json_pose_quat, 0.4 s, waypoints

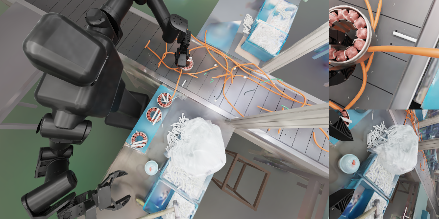R 267 -440 231, 77 31 -56, 38 -92 0, 94. L 384 357 48, 0 0 -100, -100 -5 0, 32. Camera 371 -159 825, -4 18 -98, 98 21 0
{"right": {"position": [0.267, -0.440, 0.231], "rotation": [0.089, -0.866, -0.173, -0.461], "gripper": 0.094}, "left": {"position": [0.384, 0.357, 0.048], "rotation": [0.002, -0.726, 0.687, -0.001], "gripper": 0.032}}

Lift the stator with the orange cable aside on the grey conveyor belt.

{"left": {"position": [0.382, 0.357, 0.035], "rotation": [0.001, -0.725, 0.689, 0.000], "gripper": 0.000}}
